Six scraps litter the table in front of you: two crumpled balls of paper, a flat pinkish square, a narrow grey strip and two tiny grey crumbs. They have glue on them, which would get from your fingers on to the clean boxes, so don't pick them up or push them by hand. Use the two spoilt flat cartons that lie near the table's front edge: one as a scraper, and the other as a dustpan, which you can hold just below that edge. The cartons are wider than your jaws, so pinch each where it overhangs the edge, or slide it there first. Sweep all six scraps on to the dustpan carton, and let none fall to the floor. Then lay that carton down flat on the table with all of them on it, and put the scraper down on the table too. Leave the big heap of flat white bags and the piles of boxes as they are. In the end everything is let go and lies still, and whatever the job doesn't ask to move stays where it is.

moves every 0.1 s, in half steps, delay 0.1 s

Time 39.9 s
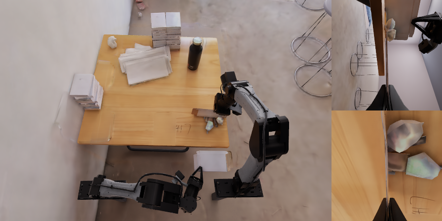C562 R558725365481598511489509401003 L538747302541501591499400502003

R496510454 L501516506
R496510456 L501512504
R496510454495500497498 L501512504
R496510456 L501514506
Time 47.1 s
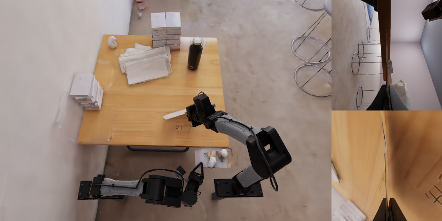C562 R520730368458573553523565428003 L540749308542501591499400502003

R436486568532478511498 L497500505
R439484562528480510498 L497498505
R442482557526482512498 L497500505
R445480551524482512498 L497498505
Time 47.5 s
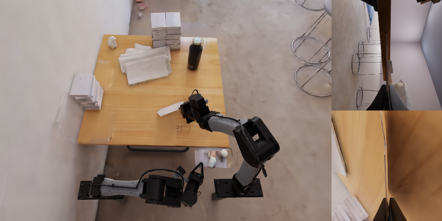C562 R514732375452565559526575439003 L540749308542501591499400502003

R451480544520484511498 L497498505
R459478538517486508498 L497500505
R466482531517486508498 L497500505
R472486526517488508498 L497498505
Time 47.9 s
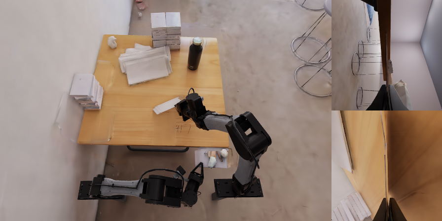C562 R509734380447559561526580446003 L540749308542501591499400502003

R474490525515490507498 L497498505
R477492521513490505498 L497498505
R479496520513490505498 L497498505
R480498518513490505498 L497500505
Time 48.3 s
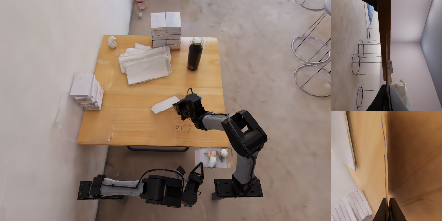C562 R507735382445555563526583450003 L540749308542501591499400502003

R482496514509492504498 L497498505
R487494511505494503498 L497498505
R490494510506494501498 L497500505
R490494510506494501498 L497498505
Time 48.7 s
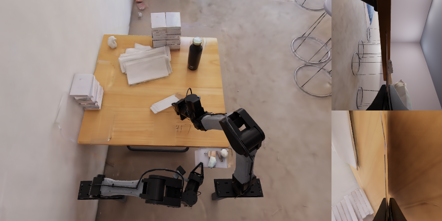C562 R506735383443553563525584453003 L540749308542501591499400502003

R490494510506494501498 L497498505
R490494508504494501498 L497500505
R490492508504494501498 L497498505
R492492508504496501498 L497500505
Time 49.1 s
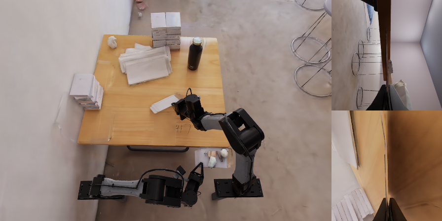C562 R505735383442552563525585453003 L540749308542501591499400502003

R494492507 L497498505
R499492506 L497498505
R499492506 L497498505
R499494504 L497498505
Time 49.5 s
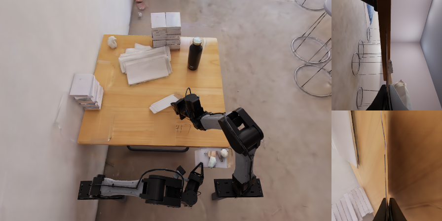C562 R504735383442551563526585454003 L540749308542501591499400502003

R499494504 L497498505
R501494504 L497498505
R501494504 L497498505
R500494502 L497498505
R498494502 L497498505
R500494502 L497498505
R500494502 L497500505
R500494502 L497498505
R500494502 L497498505
R500494502 L497498505
R500494502 L497500505
R500504500495500497519 L497498495
R503514497487500493519 L497498487
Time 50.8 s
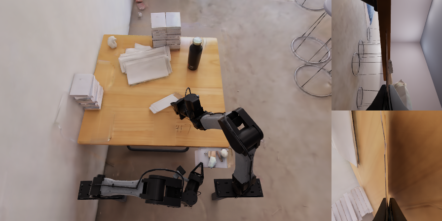C562 R504736383442553562527584454008 L540749308542501591499400502003

R503518495483500492513 L497498479
R500514498485500493500 L496496470
R501510494489500495500 L495488466498496498498
R505508489491500496500 L494480462499498496498
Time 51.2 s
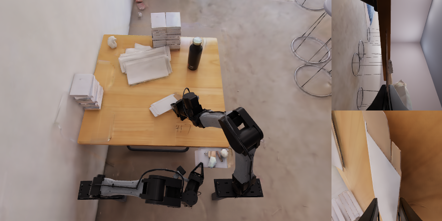C562 R505740382446563556532577445021 L540750308541502591501400502003

R511502478494500499500 L494466462500498492498
R517492471 L496452464500500490498
R520472466498500500500 L498440465500500490498
R518450465496500499500 L499430467501502488498
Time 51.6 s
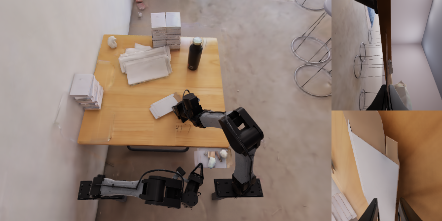C562 R507743378448567553535573441021 L539749307540502592502400501003

R509414479494500499500 L501428469499502485498
R504398491492500498500 L502432474499502487498
R494398509500500502500 L504442474499504487498
R488386516502500502500 L505454479500506490498
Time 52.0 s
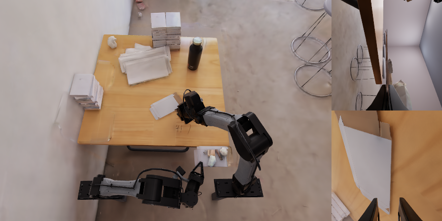C562 R510734374452575545539565434021 L539742308538500593500400500003

R492388508496500499500 L504462482500508492498
R492398508 L504466482499508494498
R491418514509500506500 L505466489498510491498
R494448509509500506500 L508466494498510491498
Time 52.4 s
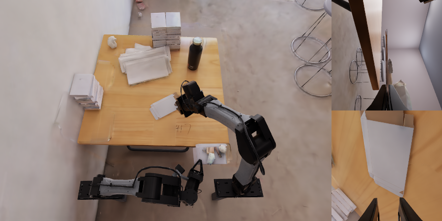C562 R510723374454579541541560431021 L537742310536500593501400500003

R498468502505500505500 L507472504498512489498
R498472502505500505500 L508478508496514489498
R498472502505500505500 L510488510496514489498
R498472502505500505500 L512492511494516488498
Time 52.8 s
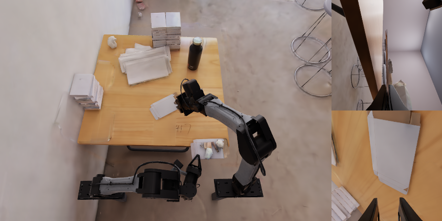C562 R509722375454579541541560431021 L535743318533501594502400501003

R498472502505502505500 L513498507494516488498
R498476502505502503500 L512504501496516491498
R500486502 L516504493495516493498
R502496502 L517504479497518493498
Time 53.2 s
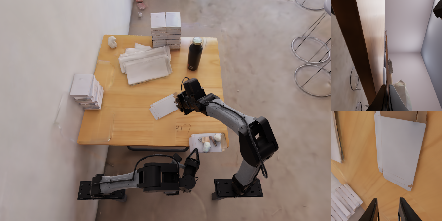C562 R509718375453577543540563433021 L534744325533502594500400502003

L515508477497516495498
L513512476497516497498
L513514480497514497498
L511514480497514497498
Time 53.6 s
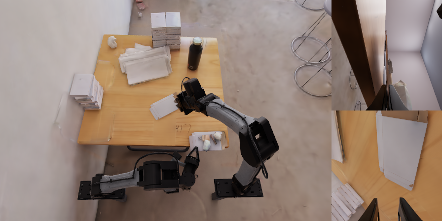C562 R509718375453577543539563433021 L534744327534503594499400503003

L513516480498514498498
L515516479498514498498
L515512477498514498498
L518508473498514498498
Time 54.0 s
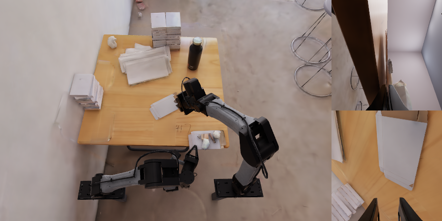C562 R509718375453577543539563433021 L534746329535503594499400503003

L516508473498514498498
L517508471498514500498
L517508471498512500498
L515508471498512500498
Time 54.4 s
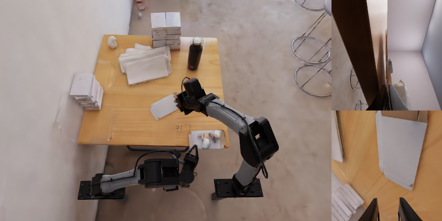C562 R509718375453577543539563433021 L534746329535503594499400503003

L515508471498512500498
L515508471498512500498
L514508474498512500498
L513508476498510500498
L508508481500508500498
L500504492
L500504492
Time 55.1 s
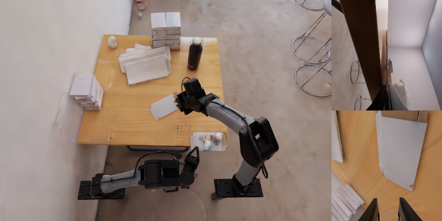C562 R509718375453577544539563433021 L536747327539503592498400504003

L500504492
L499504494
L498504498
hold
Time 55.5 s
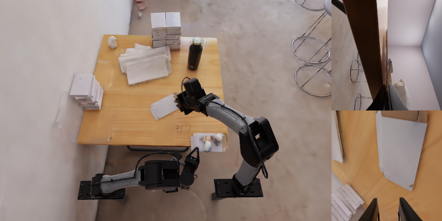C562 R509718375453577544539563433021 L536747326540503592498400504003

hold
hold
L498502500500500502531
L498502500500500502531
L499494504500498498519
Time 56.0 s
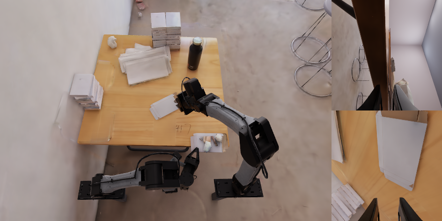C562 R509718375453577544539563433021 L536750325542505591502400505033

L499480512501494494500
L499480512501494494500
L502480511501494494500
L503480507501496494500
L503480507501496494500
L503482507
L503484507
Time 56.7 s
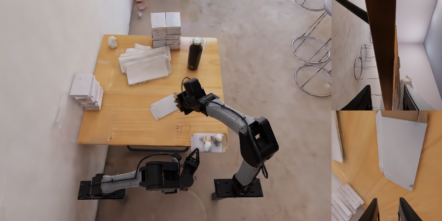C562 R509718375453577544539563433021 L536749325542504591501400505033

L500486490
L496490470
L498492473
L498496463
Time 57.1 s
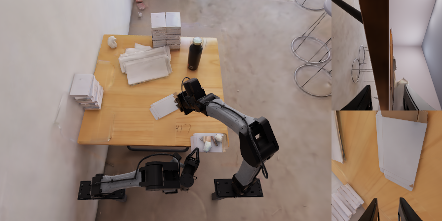C562 R509718375453577544539563433021 L536748324540503592499400504033

L496498462
L496498462
L496498470
L495500474
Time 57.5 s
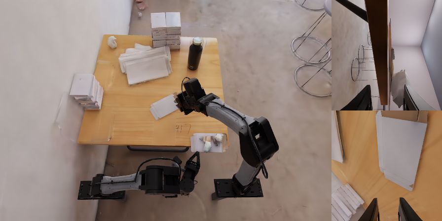C562 R509718375453577544539563433021 L536748319540503592498400504033

L493500476
L494500472
L494500472
L494500472
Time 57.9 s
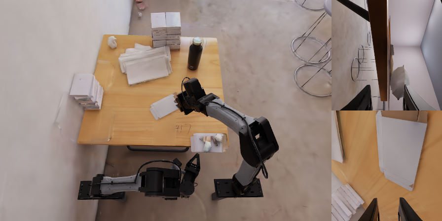C562 R509718375453577544539563433021 L536748317539503592498400504033

L493500476
L494500480
L495502487
L494502488
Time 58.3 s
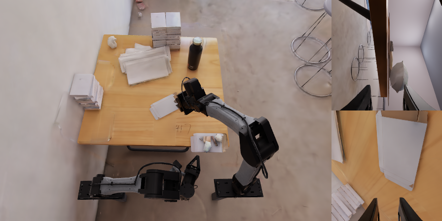C562 R509718375453577544539563433021 L535748315539502592498400503033

L496502489
L496502489
L498500491
L499500494
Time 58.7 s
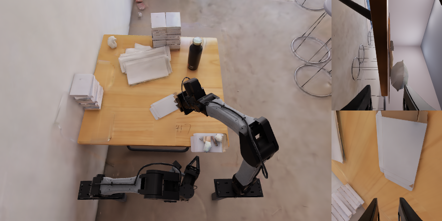C562 R509718375453577544539563433021 L535748314540503592499400503033

hold
hold
hold
hold
